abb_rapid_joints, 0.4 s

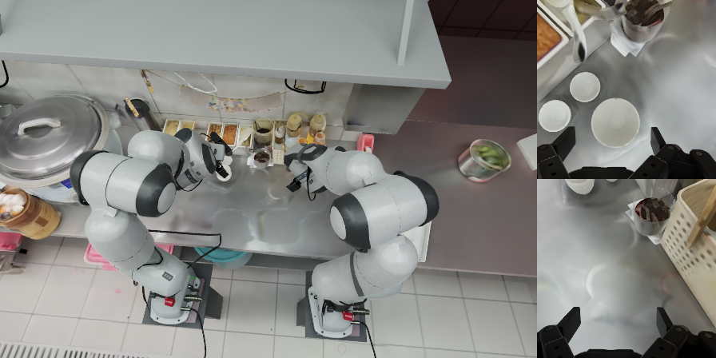R joints 8 2 13 -151 63 162 -102, 440 -133 114, 19 38 -90, 89 -46 0, 88. L joints -23 6 9 -149 -42 166 70, 480 194 100, 21 -21 -95, -72 -69 0, 88. Camera -151 -48 1221, 47 2 -88, 7 -100 2
T_ROB_R: MoveAbsJ [7.8,1.5,13.1,-151.0,63.4,161.6,-102.2], vmax, fine, tool0;
T_ROB_R: g_MoveTo 88.4;
T_ROB_L: MoveAbsJ [-23.3,5.9,8.8,-148.6,-41.7,165.8,69.8], vmax, fine, tool0;
T_ROB_L: g_MoveTo 88.4;

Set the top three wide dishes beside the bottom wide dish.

T_ROB_R: MoveAbsJ [7.8,1.9,13.1,-150.7,63.2,161.9,-102.0], vmax, fine, tool0;
T_ROB_R: g_MoveTo 88.3;
